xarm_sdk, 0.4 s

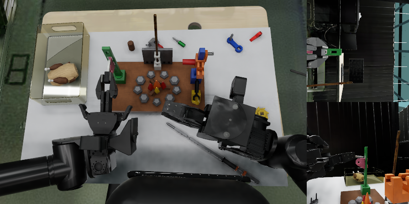R 304 12 196, 31 95 1, 2 0 -100, 18. L 389 168 186, 97 -3 25, -3 -100 0, 13. Camera 137 8 821, 29 6 -96, 1 -100 -6
right.set_servo_cartesian([304.2, 12.3, 195.6, -89.7, -0.8, -17.8])
right.set_gripper_position(150)
left.set_servo_cartesian([388.9, 168.2, 186.4, -0.2, -75.4, 178.7])
left.set_gripper_position(102)

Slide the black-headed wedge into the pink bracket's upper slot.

right.set_servo_cartesian([304.3, 12.3, 195.5, -89.7, -0.8, -17.8])
right.set_gripper_position(149)
left.set_servo_cartesian([396.4, 167.3, 185.2, 1.5, -76.3, 177.6])
left.set_gripper_position(0)
